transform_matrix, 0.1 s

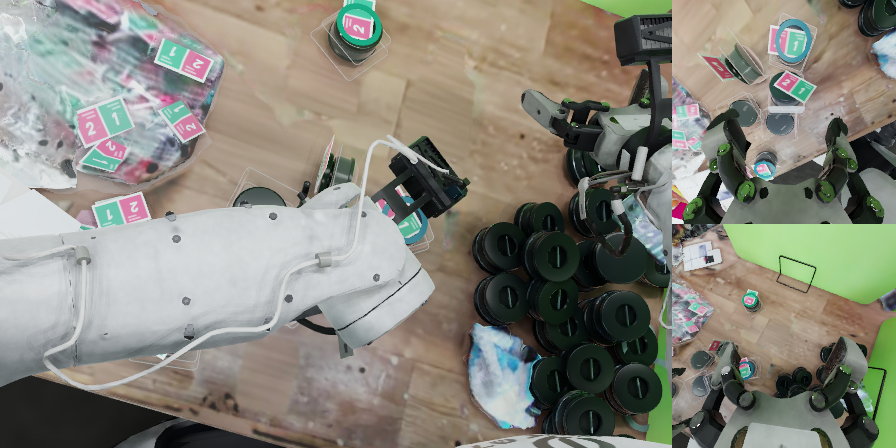R 458 -254 242, 81 9 -59, 12 -99 2, 120. L 321 -41 118, 25 -30 -92, -81 -58 -3, 104. Camera 148 201 861, 25 -28 -92, -8 -96 27
right matrix: 0.580 0.124 0.805 0.458 0.087 -0.992 0.090 -0.254 0.810 0.017 -0.586 0.242; gripper: 0.120
left matrix: 0.525 -0.812 0.254 0.321 -0.755 -0.583 -0.301 -0.041 0.393 -0.034 -0.919 0.118; gripper: 0.104

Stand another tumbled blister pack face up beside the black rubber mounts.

left matrix: 0.526 -0.812 0.251 0.321 -0.756 -0.582 -0.300 -0.042 0.389 -0.032 -0.920 0.117; gripper: 0.105
